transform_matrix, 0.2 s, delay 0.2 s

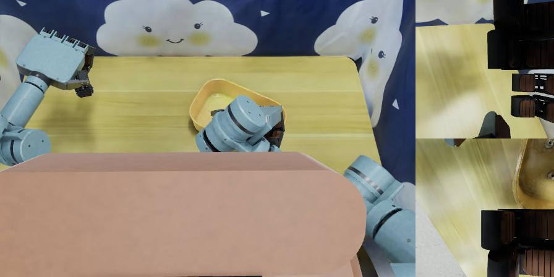R 360 -125 74, -65 -2 -76, -49 77 40, 143, tips -78 -43 123, -126 -204 91, -100 -216 88, -14 -81 61, 5 -92 53. L 508 272 167, 2 16 -99, 100 9 4, 18, tips -72 83 100, -69 107 104, -47 120 105, -12 82 60, 8 91 52. Camera 8 -14 846, 44 -2 -90, -1 -100 1
right matrix: -0.580 -0.490 -0.651 0.360 -0.632 0.775 -0.021 -0.125 0.514 0.399 -0.759 0.074; gripper: 0.143; thumb: -0.078 -0.043 0.123; index: -0.126 -0.204 0.091; middle: -0.100 -0.216 0.088; ring: -0.014 -0.081 0.061; little: 0.005 -0.092 0.053
left matrix: -0.093 0.995 0.023 0.508 0.983 0.088 0.161 0.272 0.159 0.037 -0.987 0.167; gripper: 0.018; thumb: -0.072 0.083 0.100; index: -0.069 0.107 0.104; middle: -0.047 0.120 0.105; ring: -0.012 0.082 0.060; little: 0.008 0.091 0.052

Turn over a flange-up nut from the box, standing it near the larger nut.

right matrix: -0.586 -0.486 -0.649 0.358 -0.628 0.778 -0.015 -0.123 0.512 0.399 -0.761 0.072; gripper: 0.145; thumb: -0.077 -0.043 0.123; index: -0.125 -0.204 0.092; middle: -0.099 -0.215 0.088; ring: -0.014 -0.081 0.062
left matrix: -0.093 0.995 0.023 0.508 0.983 0.088 0.163 0.272 0.160 0.038 -0.986 0.167; gripper: 0.019; thumb: -0.071 0.083 0.100; middle: -0.047 0.119 0.105; ring: -0.012 0.082 0.061; little: 0.008 0.092 0.053
